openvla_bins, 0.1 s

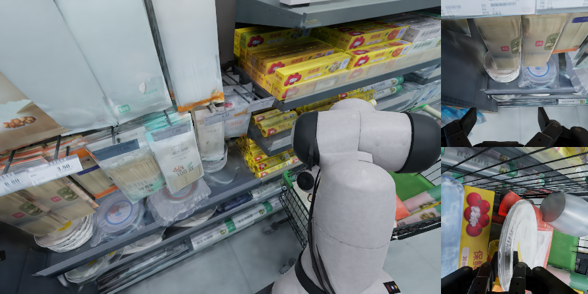R 562 192 915, 72 19 67, 56 -72 -40, 24. L -510 248 388, -19 24 95, 92 -30 26, 89. Camera 856, -1 -68 -74

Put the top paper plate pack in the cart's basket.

128 130 131 126 125 131 144 128 128 128 128 128 128 254
